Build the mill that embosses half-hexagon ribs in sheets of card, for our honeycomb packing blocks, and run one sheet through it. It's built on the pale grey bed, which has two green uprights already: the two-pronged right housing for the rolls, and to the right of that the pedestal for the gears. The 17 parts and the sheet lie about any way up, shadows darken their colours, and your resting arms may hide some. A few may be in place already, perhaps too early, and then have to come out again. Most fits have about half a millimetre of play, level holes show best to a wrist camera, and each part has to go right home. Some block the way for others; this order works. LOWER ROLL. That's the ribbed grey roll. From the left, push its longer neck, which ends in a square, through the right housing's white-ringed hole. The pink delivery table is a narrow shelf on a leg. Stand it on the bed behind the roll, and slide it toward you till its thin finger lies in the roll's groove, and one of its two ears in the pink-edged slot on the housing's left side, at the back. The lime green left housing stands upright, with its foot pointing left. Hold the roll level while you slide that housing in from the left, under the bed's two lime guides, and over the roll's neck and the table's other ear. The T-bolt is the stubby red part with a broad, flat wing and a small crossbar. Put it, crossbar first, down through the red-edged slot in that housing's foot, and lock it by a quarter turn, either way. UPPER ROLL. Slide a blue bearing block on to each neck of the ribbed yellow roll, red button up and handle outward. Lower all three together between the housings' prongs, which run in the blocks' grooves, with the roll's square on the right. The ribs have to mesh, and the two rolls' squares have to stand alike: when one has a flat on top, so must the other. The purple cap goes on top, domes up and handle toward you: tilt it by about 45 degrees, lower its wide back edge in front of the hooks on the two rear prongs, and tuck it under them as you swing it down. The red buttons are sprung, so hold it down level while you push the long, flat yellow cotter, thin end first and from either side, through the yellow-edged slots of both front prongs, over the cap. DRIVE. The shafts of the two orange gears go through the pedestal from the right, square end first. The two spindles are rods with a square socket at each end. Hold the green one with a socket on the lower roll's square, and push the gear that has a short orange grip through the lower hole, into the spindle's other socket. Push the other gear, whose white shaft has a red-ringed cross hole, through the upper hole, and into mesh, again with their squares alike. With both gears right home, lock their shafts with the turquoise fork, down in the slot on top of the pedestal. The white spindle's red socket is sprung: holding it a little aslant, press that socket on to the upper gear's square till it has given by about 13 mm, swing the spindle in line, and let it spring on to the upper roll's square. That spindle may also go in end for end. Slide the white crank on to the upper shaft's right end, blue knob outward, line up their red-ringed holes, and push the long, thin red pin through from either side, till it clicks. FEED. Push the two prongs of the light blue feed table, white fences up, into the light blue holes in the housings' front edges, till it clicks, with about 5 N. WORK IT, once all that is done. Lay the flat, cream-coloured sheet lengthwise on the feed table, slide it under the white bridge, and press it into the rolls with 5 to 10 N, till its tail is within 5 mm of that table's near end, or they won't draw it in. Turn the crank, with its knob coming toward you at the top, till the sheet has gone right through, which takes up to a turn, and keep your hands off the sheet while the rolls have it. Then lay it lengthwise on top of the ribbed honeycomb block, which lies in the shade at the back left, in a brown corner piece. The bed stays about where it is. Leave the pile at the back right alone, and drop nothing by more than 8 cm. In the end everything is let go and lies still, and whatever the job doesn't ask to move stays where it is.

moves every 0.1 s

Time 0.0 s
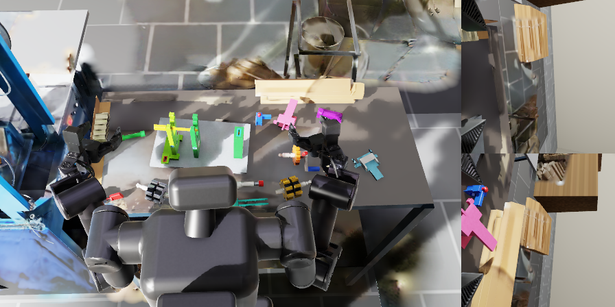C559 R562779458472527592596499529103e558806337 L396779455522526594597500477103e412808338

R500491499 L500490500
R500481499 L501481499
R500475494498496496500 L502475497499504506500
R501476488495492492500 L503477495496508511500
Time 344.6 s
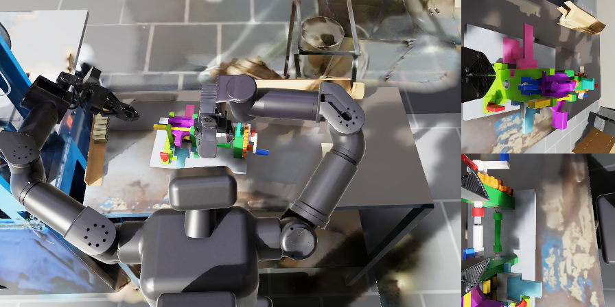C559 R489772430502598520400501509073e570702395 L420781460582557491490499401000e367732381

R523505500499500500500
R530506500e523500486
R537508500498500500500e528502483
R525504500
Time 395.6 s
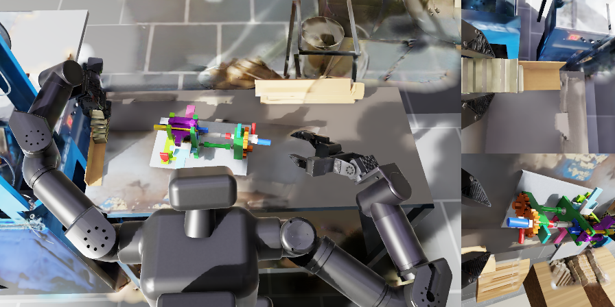C559 R547767422441552562507427568059e604744300 L377801477480595525598520505045e377724390

L497512501500499500490
L499509501
L499508500
L499508499e500499500
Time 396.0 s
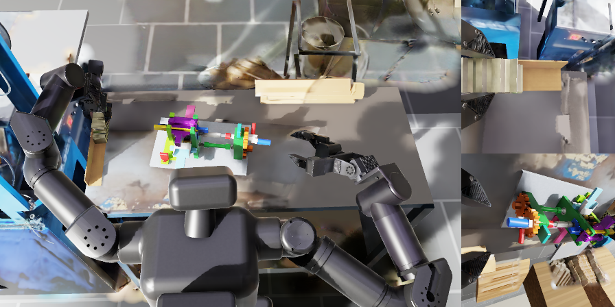C559 R547767422441552562507427568059e604744300 L377805478480595525598520505045e377725390

L499509499
L498507500
L499503501
L500502500
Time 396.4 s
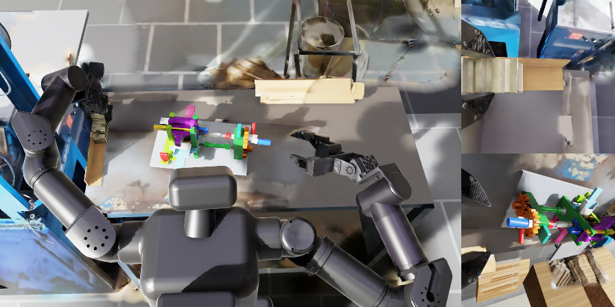C559 R547767422441552562507427568059e604744300 L377807478479595525598520505045e377725390

L500502500
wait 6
L500501499499499501490
L500502498
L500503499
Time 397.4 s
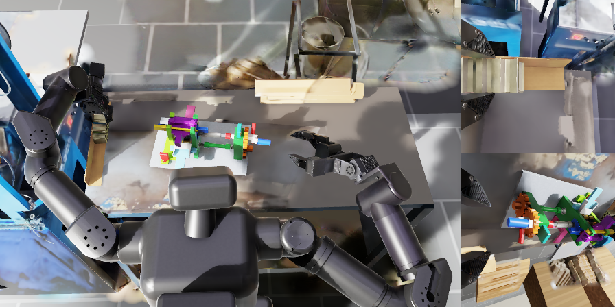C559 R547767422441552562507427568059e604744300 L377807477479595524598521506045e378726391

L499504499
L499504499
L499505499
L498503499
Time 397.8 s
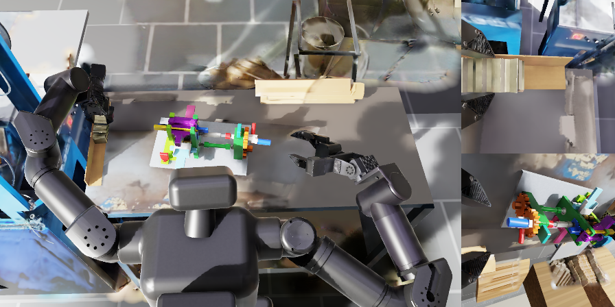C559 R547767422441552562507427568059e604744300 L377809477478595524598521506045e378726391

L498501499
hold
hold
L500500499500499500514
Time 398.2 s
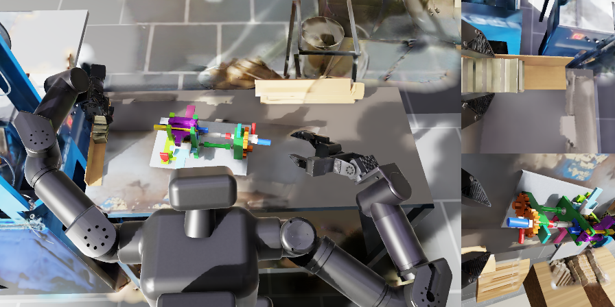C559 R547767422441552562507427568059e604744300 L377809477478595524598521506046e377726391

L501500500500499500508
L501500500500500500506
hold
L500494500
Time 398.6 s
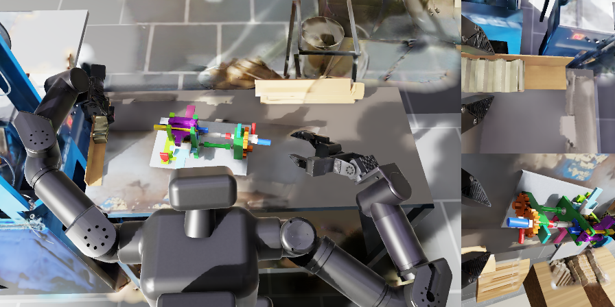C559 R547767422441552562507427568059e604744300 L377809477478595524598521506053e377726391

L500487500
L501477499
L503471499
L504469497
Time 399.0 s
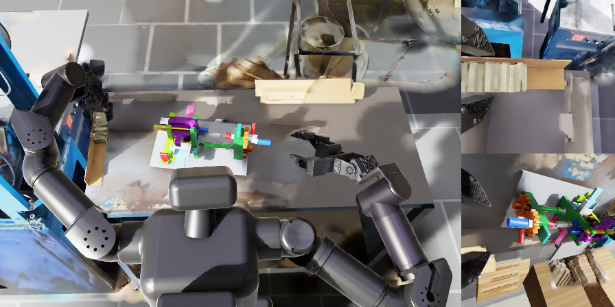C559 R547767422441552562507427568059e604744300 L379801476478595523598521506053e377723390

L505469495
L505470493
L505470493
L503475494
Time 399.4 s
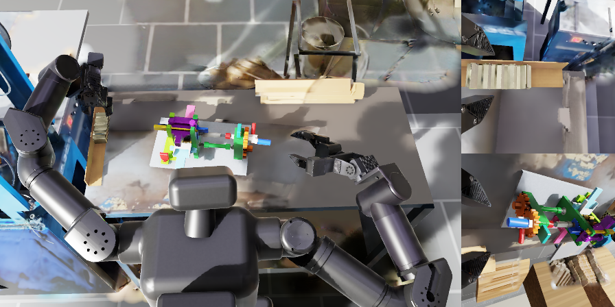C559 R547767422441552562507427568059e604744300 L381791473479595524598520506053e376719388

L502479496
L500489498
L499495500
L499498499
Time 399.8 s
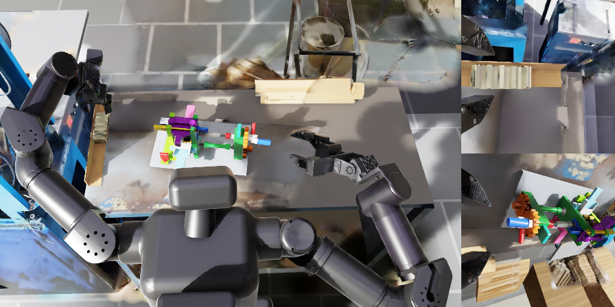C559 R547767422441552562507427568059e604744300 L382787472479595524598520506053e375717387

hold
hold
hold
hold
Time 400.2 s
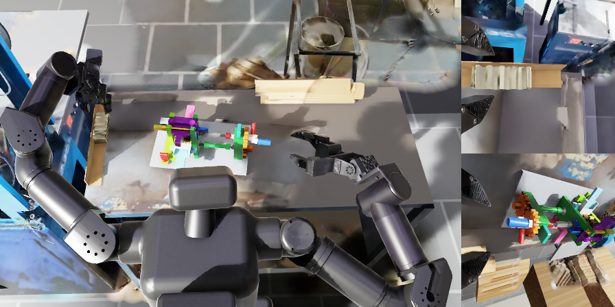C559 R547767422441552562507427568059e604744300 L382787472479595524598521506053e375717387

hold
hold
hold
hold
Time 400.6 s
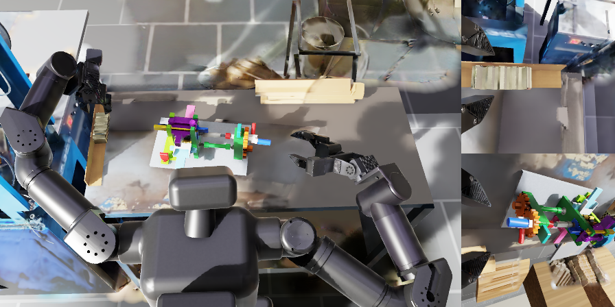C559 R547767422441552562507427568059e604744300 L381787472478595524598521506053e375717387

hold
hold
hold
hold
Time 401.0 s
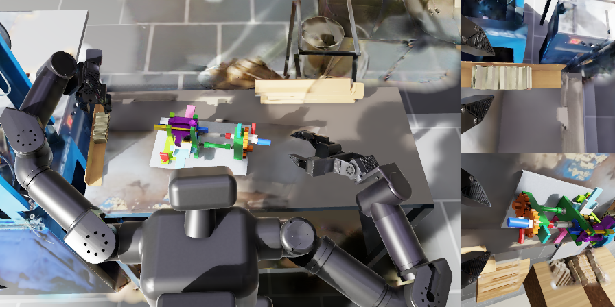C559 R547767422441552562507427568059e604744300 L381787472478595524598521506053e375717387

hold
hold
hold
